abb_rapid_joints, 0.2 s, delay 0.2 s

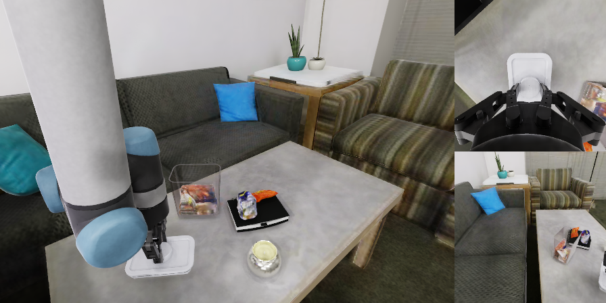R joints -188 -16 111 -185 -90 -143, 487 69 97, -1 0 -100, 70 72 0, 46. Camera 309 -323 569, 65 59 -47, 66 -75 -2
MoveAbsJ [-187.6,-15.5,110.6,-184.7,-90.0,-143.4], vmax, fine, tool0;
g_MoveTo 46.4;

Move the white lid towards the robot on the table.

MoveAbsJ [-193.8,-13.2,112.3,-188.7,-90.0,-154.1], vmax, fine, tool0;
g_MoveTo 35.1;
